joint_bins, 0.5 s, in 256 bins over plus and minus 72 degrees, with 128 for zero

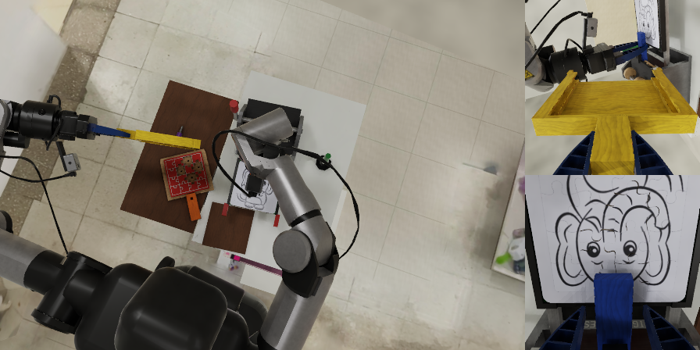R joints -117 -29 98 -56 60 -81 -53, 449 -14 100, -3 -1 -100, -21 98 -1, 48. L joints 6 83 21 -86 -22 -81 93, 348 306 257, 30 -92 -25, 10 29 -95, 29. Camera 228 -119 1245, 16 8 -98, 41 -91 0

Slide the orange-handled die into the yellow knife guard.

120 111 126 89 129 134 139 119 128 128 128 128 128 128 128 0
